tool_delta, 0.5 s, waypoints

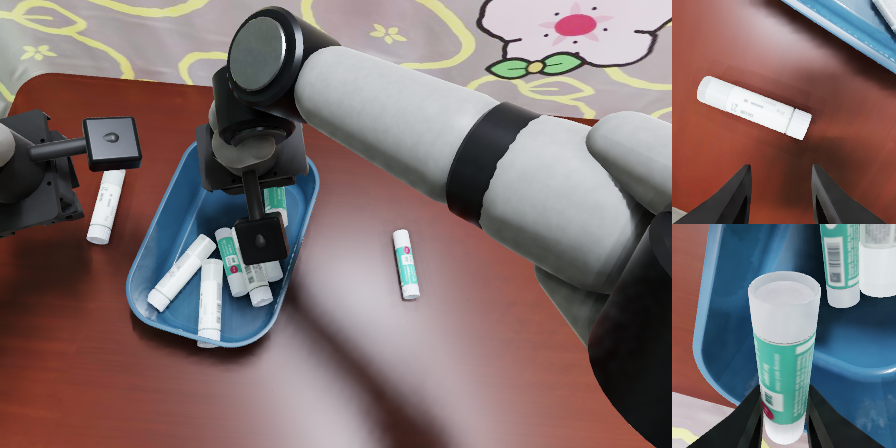R -47 520 299, 15 95 27, -97 19 -12, 22. L -246 496 247, 10 98 20, 27 17 -95, 31. Camera 601, 4 91 41, 100 -5 0

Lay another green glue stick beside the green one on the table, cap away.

R520443488502500501493 L508504497497500581499
